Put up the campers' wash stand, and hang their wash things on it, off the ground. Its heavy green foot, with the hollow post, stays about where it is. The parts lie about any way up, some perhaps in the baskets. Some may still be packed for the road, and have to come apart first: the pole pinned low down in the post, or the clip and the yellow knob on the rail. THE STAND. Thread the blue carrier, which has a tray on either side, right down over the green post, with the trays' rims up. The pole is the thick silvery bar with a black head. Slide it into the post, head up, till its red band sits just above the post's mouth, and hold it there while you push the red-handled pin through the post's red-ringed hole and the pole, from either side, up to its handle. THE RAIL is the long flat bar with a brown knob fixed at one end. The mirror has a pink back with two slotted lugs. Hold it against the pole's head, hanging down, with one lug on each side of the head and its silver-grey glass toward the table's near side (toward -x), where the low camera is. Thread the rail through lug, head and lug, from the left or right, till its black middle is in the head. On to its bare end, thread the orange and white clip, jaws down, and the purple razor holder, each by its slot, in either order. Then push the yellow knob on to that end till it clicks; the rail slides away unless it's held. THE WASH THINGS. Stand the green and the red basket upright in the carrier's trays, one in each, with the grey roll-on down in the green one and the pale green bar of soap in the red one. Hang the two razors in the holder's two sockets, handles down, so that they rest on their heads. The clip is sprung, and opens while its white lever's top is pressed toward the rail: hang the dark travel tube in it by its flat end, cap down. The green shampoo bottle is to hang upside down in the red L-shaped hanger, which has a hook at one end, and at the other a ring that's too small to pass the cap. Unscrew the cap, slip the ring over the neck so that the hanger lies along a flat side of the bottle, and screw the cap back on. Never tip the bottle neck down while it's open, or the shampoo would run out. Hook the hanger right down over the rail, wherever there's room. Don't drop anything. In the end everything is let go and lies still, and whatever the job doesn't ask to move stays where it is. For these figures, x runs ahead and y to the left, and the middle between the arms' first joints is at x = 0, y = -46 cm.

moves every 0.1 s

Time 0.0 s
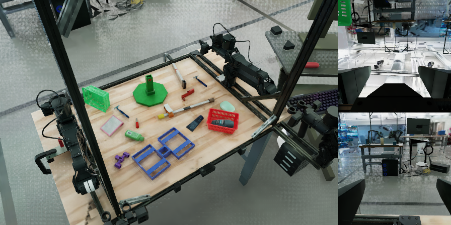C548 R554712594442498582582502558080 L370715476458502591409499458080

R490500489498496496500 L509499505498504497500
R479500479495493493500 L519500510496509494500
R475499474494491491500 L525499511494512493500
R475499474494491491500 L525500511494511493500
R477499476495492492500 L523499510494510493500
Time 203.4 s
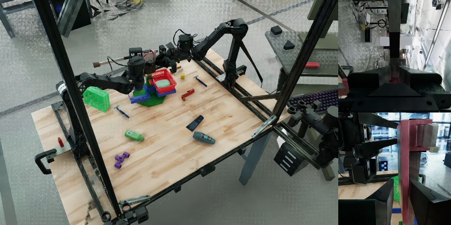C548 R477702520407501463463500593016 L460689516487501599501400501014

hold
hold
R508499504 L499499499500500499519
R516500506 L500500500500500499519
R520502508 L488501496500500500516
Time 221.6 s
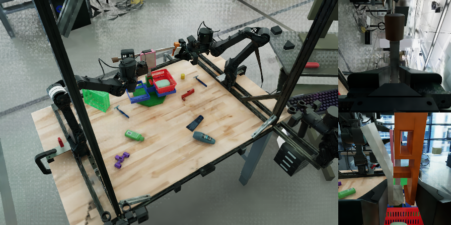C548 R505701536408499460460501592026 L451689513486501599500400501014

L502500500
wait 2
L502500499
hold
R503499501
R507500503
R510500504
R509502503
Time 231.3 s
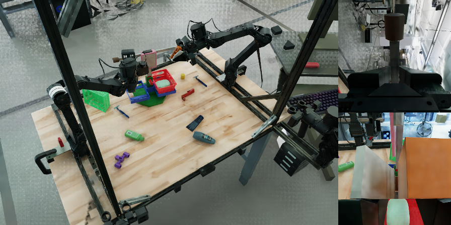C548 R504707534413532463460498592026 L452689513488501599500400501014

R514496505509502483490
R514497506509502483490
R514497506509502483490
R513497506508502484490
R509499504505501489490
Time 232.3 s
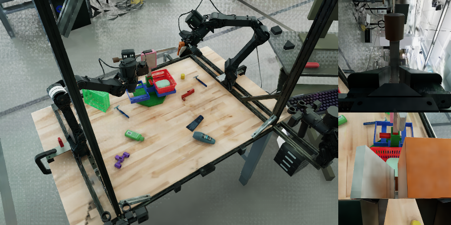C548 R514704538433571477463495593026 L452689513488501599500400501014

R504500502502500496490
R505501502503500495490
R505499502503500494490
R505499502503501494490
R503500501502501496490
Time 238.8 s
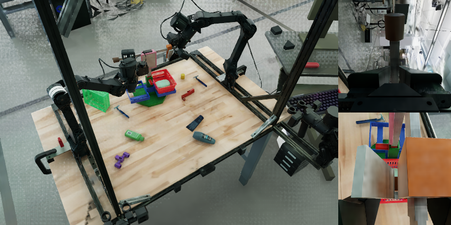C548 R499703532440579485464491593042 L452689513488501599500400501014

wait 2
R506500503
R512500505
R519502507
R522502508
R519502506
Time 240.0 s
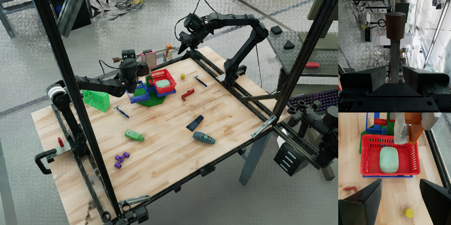C548 R516706538437578493466480592042 L453689510489501599500400501027

R523513507511499504500 L515504475497505496500
R519511506509499503500 L523505480495510494500
R510506502505500502500 L529508486492513491505
R503502500 L531510489490514490505
L530514489487513490505
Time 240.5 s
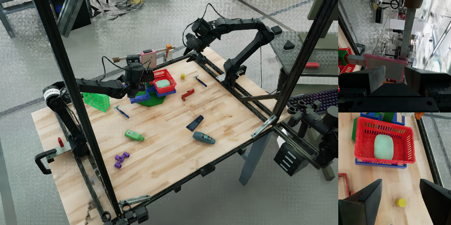C548 R522709540434575501466469589042 L464692502505512599490401512031

L527516487486512490500
L524518484485511491500
L522520482484510490500
L518522480483508491500
L516523478482507492500
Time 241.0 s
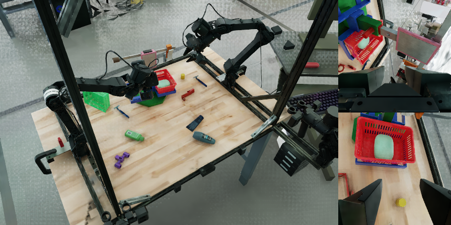C548 R522709540434575501466469589042 L476701493526535590478411541034

L513524476481505493506
L511525476481504493506
L508525475481502494506
L506527473480501495500
L503526472479499496500
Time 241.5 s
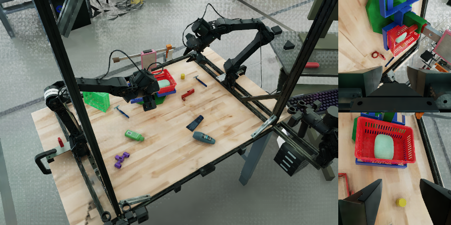C548 R522709540434575501466469589042 L481714479536561571471435571041

L501527471479498496500
L500516483488498498500
L498516482488498499500
L497521476484497500500
L497516482487497500500
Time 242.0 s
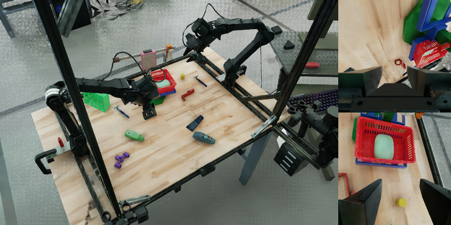C548 R522709540434575501466469589042 L480724467535577554465458584041

L496515482488496500506
L494518477485495500506
L495515481488496500500
L493515481488495501500
L491518477485493503500
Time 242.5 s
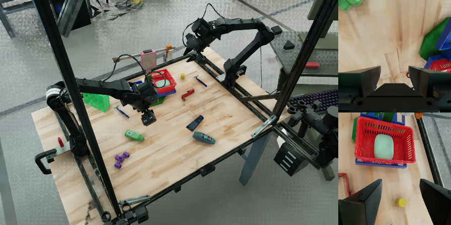C548 R522709540434575501466469589042 L477730458531587539459475588046

L493514482489494502500
L492513481489494502500
L489516477486492504500
L484520470482489506500
L484520470482488506500
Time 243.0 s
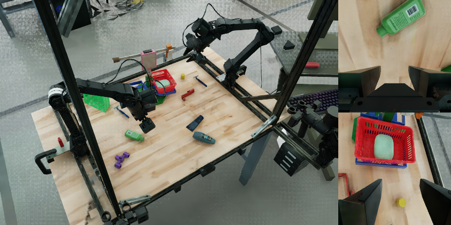C548 R522709540434575501466469589042 L472738446521596519446495584047

L483517471484488507500
L483516471485488507500
L482515472486488508500
L481515473486487509500
L480513473486486510500
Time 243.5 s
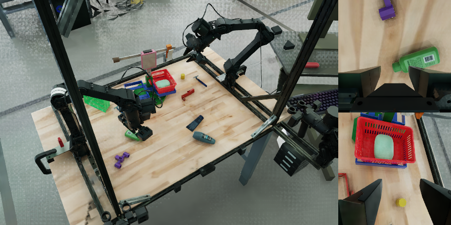C548 R522709540434575501466469589042 L463746432506600498429505570047

L481511475488487510500
L488507484492492506500
L489506488494493506500
L489505487494493506500
L488505487495492507500
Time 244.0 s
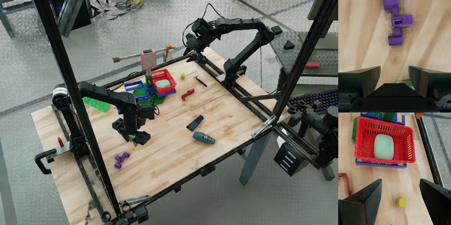C548 R522709540434575501466469589042 L458749425497599486419505558047

L491504489495494505500
L495503495498497503500
L496502496498498503500
L495502495498497503500
L496502495498497503500
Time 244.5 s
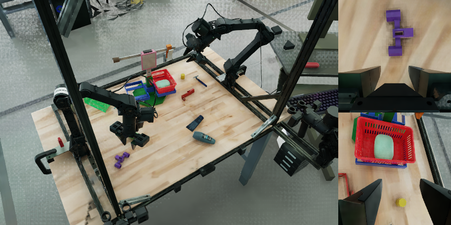C548 R522709540434575501466469589042 L455750421491598480415503552047

L496502495498497503500
L496502496499498502500
L496501496499498502500
L496501496498497502500
L497501497499498502500
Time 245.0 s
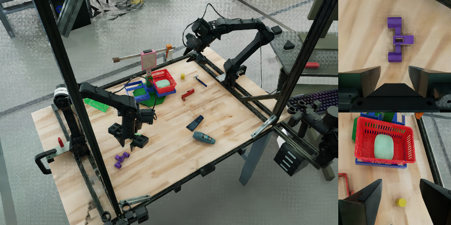C548 R522709540434575501466469589042 L453750419489597477412502548047

L497501499
L499501500
hold
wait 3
L499509498
L498518496
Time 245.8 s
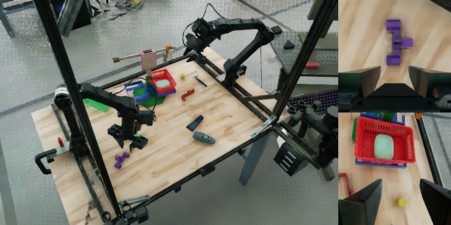C548 R522709540434575501466469589042 L452753418487596476412500548047

L498522495
L499520495
L499511498500500500460
L499503499500500500460
L500500500499499500466
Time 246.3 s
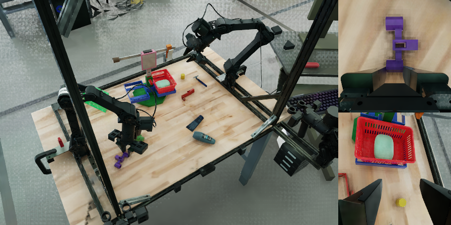C548 R522709540434575501466469589042 L452759417488597477412500548026

L500500500500500500475
L500500500500500500475
L500500500500500499475
L500488500
L500477500
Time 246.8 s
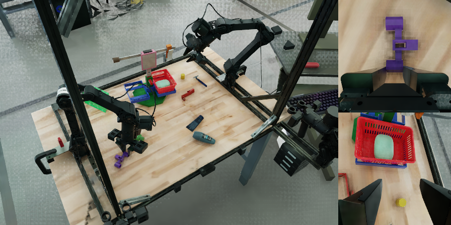C548 R522709540434575501466469589042 L452757417489597477412501548026

L500471500
L500471501
L501483501
L500494500
hold
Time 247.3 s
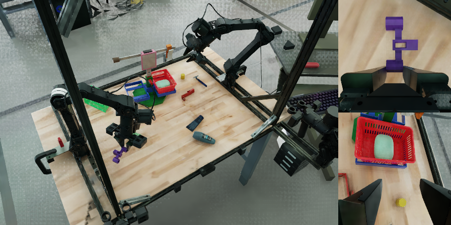C548 R522709540434575501466469589042 L452748417488596476412501547026

hold
hold
R500497498494501499500 L506493508504503499490
R500495495489502498500 L512486515509507497490
R500493493485503498500 L518481522513510496490
R500493492484503498500 L519479524513511496490
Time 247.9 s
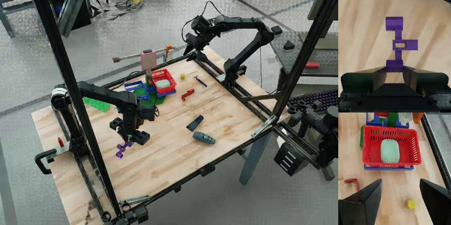C548 R522707538436576492468483593042 L457742423491599489417498556026

R500495495488503498500 L514484518509508497490
R500494495487502498500 L514484518510508497490
R500493494485503498500 L517482521512509496490
R500494494488503498500 L515484518510508496490
R500495494488503497506 L514484518510508497490
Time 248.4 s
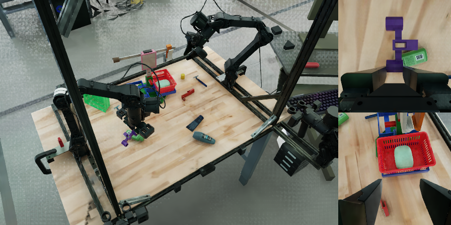C548 R522705535438575478473506596043 L464735432496600507426492567026

R500493494485503498506 L517481521512509497490
R500494495488502499500 L514484518510508497490
R500494494488503498500 L513485518510508497490
R500493494486503497500 L517482521512509496490
R500494495488503498500 L515483517510507497490
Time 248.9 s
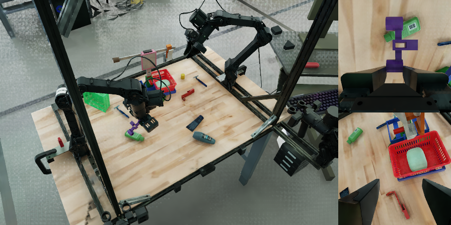C548 R522702532439570464479529593047 L472726441504597526436483575026

R500493495487503499500 L514483517510508497490
R500493493485503498500 L517481521512509496490
R500494495488502498500 L514484518510508497490
R500494494488502498505 L514484518510508497490
R499492494485503498505 L517480521511509496490
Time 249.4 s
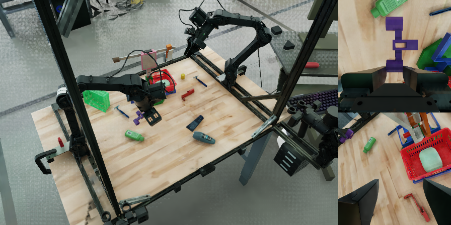C548 R522699529439563453485549586050 L479718450514591540446473580026

R500495494487503498500 L515483517510508497490
R500495495488503498500 L515483517510508497490
R500493494486503498500 L517481520512509496490
R500493495488502498500 L514483517510508496490
R500493495487503498500 L514483517510508497490
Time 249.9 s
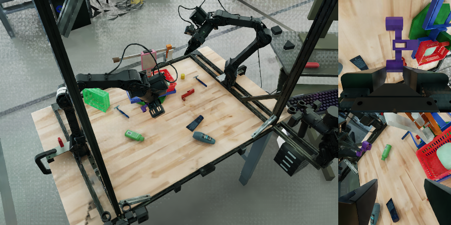C548 R522696526438554443491567574052 L486710459526581552456462581026

R500493494485503498500 L517480521511509496490
R500495495488503498500 L514482517510508497490
R500494494488503498505 L514482517510508497490
R500492494486503498505 L517479519512509496490
R500494495488503498500 L514482517510507497490
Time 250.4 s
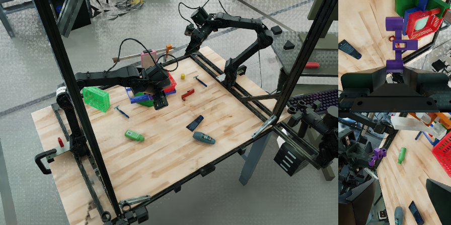C548 R521692523436543436498582558056 L493702467538571560465451580026

R501493495487503498500 L514482517510507497490
R500493494485503498500 L517480520512509496490
R500494495488502498500 L513483517510508497490
R500494495488502498500 L514484516510508497490
R500492494485503498500 L518481519511509496490
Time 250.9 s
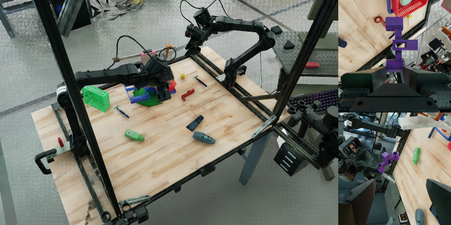C548 R521689520434530431503593538056 L502693476552556565474438574026

R500494495487503498500 L513483517510508497490
R500494495488503498500 L514482516510508497490
R500493494486503498500 L517480519512509496490
R500494496488503498500 L514483515510508497490
R500494496487503498500 L514482516510508497490
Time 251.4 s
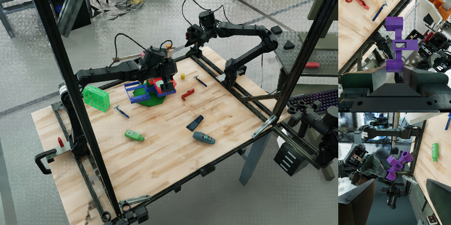C548 R521685517430516430508599515056 L509685485564541565480427566026

R499493495485504498500 L517480519512509496490
R499495496488503498500 L514482516510508497490
R499494496488503498500 L513482515510508497490
R500493496487503499500 L515481516510508497490
R500494496487503498500 L514483516510508497490
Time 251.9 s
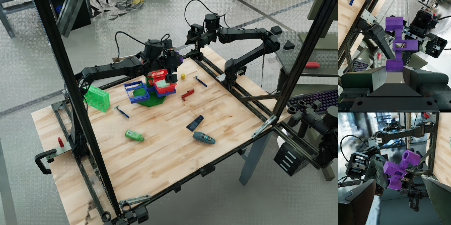C548 R521681514427503432511599492056 L516677494575526560485417555026

R500494497488503498500 L512486512508506497490
R499495497489503498500 L509488510507505498490
R499495497489502498500 L508489509506504499490
R500496498492502499500 L506492508504504499490
R500495497490502499500 L503496504502502499490
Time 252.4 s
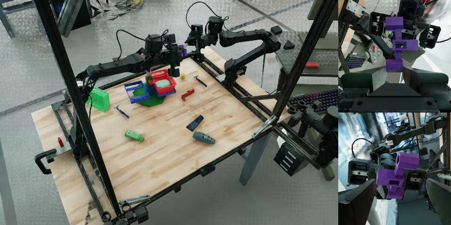C548 R521678512424493435513596475056 L520672498581518556487413548026

R500495497489502498500 L501499502
R499496497489502498500
R500496498492502499500
R500496498492502499500
R499497498492502498500
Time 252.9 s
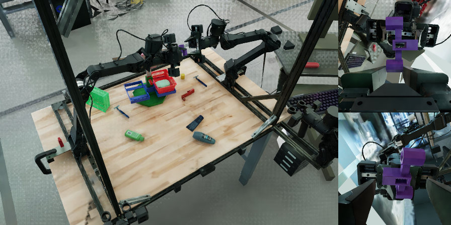C548 R520676510422485440514591460056 L521672498581518556487413548026

R499497498491502498500
R500498498494501499500
hold
hold
hold
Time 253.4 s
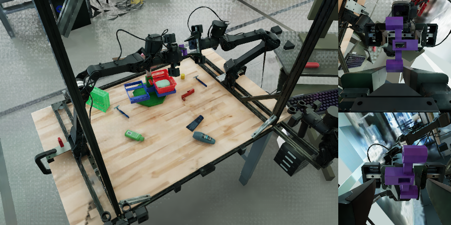C548 R520675509420482442514587453056 L521672498581518556486413548026

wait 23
R496498497
R492496494
R491496493499501500500
R491498495
R493498495
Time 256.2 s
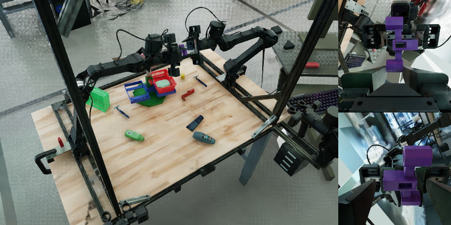C548 R517674507420482443514587453056 L521672498581518556486413548026

R495497496
R497498497
R496499499
R496499498
R495500498
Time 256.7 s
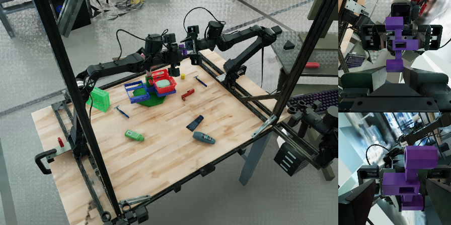C548 R515673505420482443514587453056 L521672498581518556486413548026

R495499498
R497499498
R499499499500500500460
R500500500500500500460
R500501500500500500460
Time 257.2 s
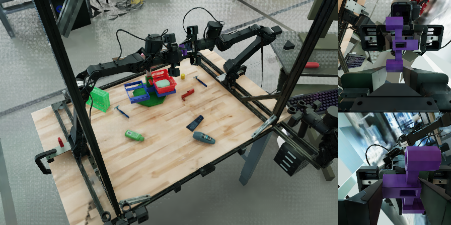C548 R514673505420482443514587453037 L521672498581518556486413548026

R500501500500500500463
R500500500500500500463
R499500500500500499463
hold
hold
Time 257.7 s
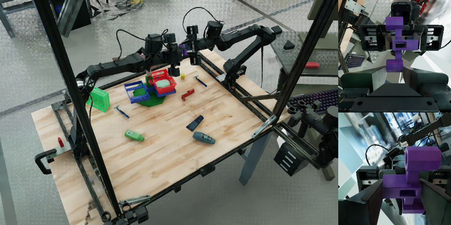C548 R514673505420482443515587453038 L521672498581518556486413548026

hold
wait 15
L500500499500500500515
L500500499500500500515
L499500500500500500514
hold
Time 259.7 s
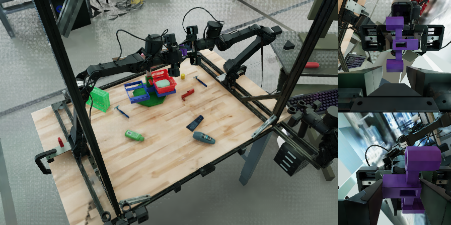C548 R514673505420483443515587453038 L521672498581518556487413548040

hold
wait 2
L493498495
L488498491
L486497490
L492499494
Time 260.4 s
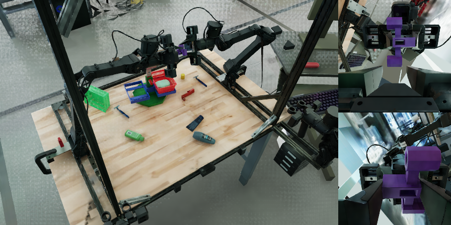C548 R514673505420483443515587453038 L517671496581518556486413548040

L493498496
L494498495
L493498496
L494499496
L495500498
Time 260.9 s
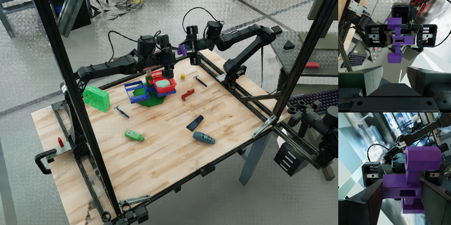C548 R514673505420483443515587453038 L514670493581518556486413548040

L496499497
L496499497
L495499497
L496500498
hold
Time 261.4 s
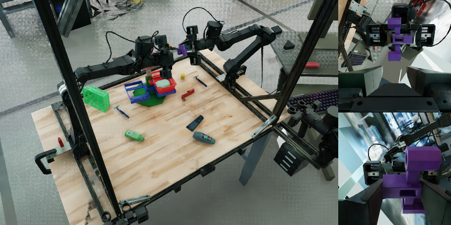C548 R514673505420483443515587453038 L512670492581518556486413547040

hold
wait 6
R501491511505500502490 L489491493496502502500
R503481521511501504490 L478481487491504503500
R504484524514500505490 L470476485488504503500
R504492524514500504490 L469480486488504503500
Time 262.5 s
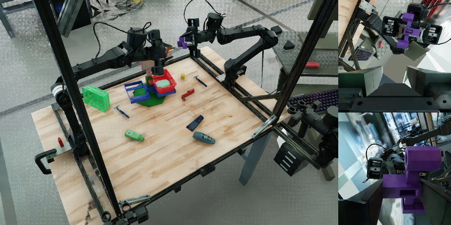C548 R514668513420486441510593465038 L503663487582527550492419558040

R503497525513501504490 L469484487488503503500
R502498515508500503490 L482491492492502502500
R501510517508500503490 L479494495491501503500
R501521522512500503490 L471494495488501504500
R501523523513501503490 L469492495488500503500
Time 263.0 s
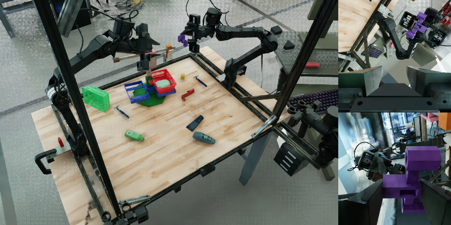C548 R516671524421492439503598483038 L489658483581541541497431572040

R501525520511501503490 L474496497488499502496
R501530519509501502490 L476501500488499503500
R501534519509500502490 L474502502487498504500
R501523512506499502490 L483501501492498502500
R500523511506500501490 L482504504490497502500
